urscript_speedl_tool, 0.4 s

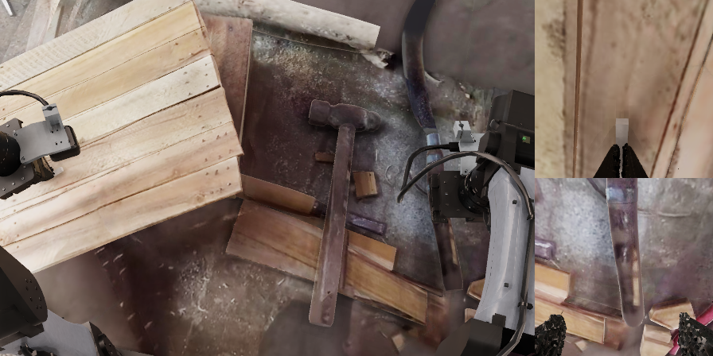R 285 919 212, -1 100 -3, 100 1 -2, 70. L -337 924 271, 29 96 0, 38 -12 -92, 4. Camera 1049, 0 96 28, 100 0 0

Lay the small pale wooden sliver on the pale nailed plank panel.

speedl(in_tool([0.000, 0.000, 0.000, 0.00, 0.00, 0.00]), a=5) # right
rq_move(65) # right
speedl(in_tool([0.003, -0.005, -0.010, 0.03, 0.01, 0.01]), a=5) # left
rq_move(255) # left
